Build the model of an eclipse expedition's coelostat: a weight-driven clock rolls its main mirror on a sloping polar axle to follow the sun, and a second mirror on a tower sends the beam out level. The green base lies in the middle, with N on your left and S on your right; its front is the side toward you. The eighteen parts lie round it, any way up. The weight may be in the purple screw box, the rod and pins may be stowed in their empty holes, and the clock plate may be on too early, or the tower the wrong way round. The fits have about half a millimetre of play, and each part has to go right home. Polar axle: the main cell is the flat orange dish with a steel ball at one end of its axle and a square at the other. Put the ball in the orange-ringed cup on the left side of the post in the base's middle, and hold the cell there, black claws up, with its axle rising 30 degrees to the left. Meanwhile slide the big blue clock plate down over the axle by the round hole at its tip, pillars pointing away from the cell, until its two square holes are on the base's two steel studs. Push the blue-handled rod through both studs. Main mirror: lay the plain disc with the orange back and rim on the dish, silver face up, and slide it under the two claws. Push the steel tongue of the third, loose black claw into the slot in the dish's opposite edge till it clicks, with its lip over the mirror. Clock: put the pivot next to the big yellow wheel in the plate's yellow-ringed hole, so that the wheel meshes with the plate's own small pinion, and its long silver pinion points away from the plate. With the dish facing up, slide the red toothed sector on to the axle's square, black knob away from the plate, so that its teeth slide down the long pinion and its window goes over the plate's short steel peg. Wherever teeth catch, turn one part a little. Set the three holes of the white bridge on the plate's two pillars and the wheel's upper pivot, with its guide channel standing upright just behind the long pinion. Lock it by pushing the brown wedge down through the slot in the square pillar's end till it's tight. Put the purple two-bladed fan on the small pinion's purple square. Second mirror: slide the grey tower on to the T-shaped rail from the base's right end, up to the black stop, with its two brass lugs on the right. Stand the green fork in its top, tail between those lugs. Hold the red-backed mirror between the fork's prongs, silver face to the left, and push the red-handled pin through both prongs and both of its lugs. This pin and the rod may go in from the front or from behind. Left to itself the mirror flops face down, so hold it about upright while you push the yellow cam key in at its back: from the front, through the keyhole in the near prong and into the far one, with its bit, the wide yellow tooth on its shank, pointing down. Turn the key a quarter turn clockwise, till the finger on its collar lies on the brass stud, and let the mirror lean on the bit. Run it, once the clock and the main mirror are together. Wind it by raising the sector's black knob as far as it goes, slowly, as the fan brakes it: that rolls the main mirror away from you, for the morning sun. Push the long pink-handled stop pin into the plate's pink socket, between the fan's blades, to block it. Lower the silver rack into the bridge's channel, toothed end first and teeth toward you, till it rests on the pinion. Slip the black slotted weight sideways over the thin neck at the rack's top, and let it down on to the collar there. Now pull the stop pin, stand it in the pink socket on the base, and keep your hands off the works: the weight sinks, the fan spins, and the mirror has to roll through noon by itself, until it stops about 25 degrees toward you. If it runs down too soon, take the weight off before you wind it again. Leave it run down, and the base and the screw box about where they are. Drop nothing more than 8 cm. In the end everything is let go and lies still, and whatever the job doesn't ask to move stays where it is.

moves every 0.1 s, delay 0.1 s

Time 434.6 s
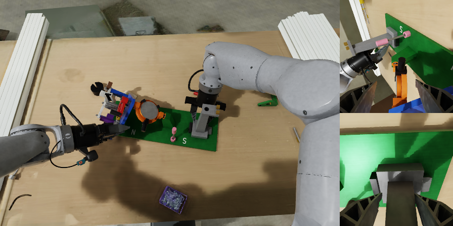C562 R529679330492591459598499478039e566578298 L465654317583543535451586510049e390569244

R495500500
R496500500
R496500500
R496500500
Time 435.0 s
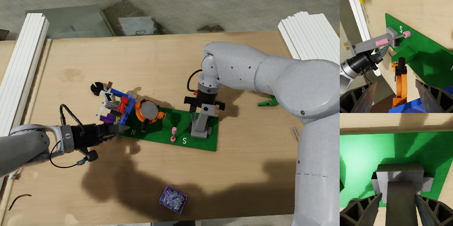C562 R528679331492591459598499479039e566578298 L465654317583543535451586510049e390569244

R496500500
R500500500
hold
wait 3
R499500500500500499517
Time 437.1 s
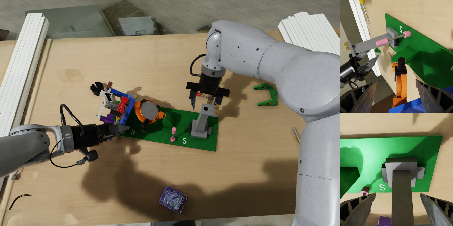C562 R529664337491590458598500478055e564573298 L465654317583543535451586510049e390569244

R501495504
hold
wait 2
R501501501500501499500e498499500
R503503501500506497500e499499500
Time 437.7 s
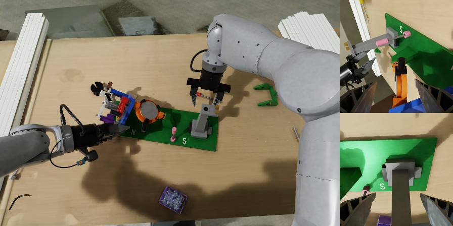C562 R530662338491591459598499478055e562571298 L465654317583543535451586510049e390569244

R507506502500513495500e500497499
R512509504501520494500e502495498
R520513508503525492500e502493498
R528515512504528490500e502492497
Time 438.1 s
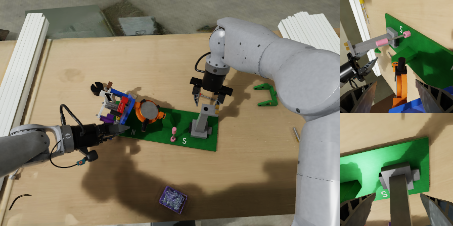C562 R533665340489592462590493457055e562570297 L465654317583543535451586510049e390569244

R538516517506531487500e502492497
R547516521509532485500e503491497
R557513522511532484500e503490496
R566509522512532483500e503490496
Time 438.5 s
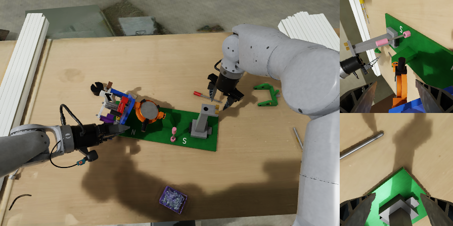C562 R549672347492597477559486421055e563567296 L465654317583543535451586510049e390569244

R574504520512530482500e503491496
R575499517512527481500e503492497
R572494512512523482500e502492497
R562491507510518485500e502492497
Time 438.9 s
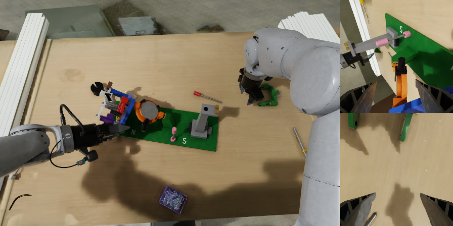C562 R577674355512599494519492402055e564564295 L465654317583543535451586510049e390569244

R548491503507513488500e502495498
R528494502505508493500e501497499
R511497500502503498500e500499499
R503499500
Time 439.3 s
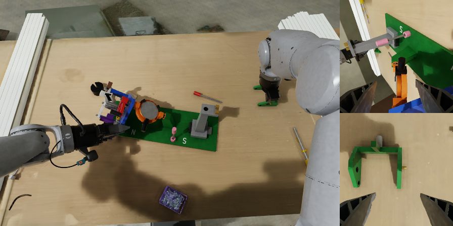C562 R594671356525597501502500400055e565562294 L465654317583543535451586510049e390569244

hold
hold
hold
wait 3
R502506499500500500487
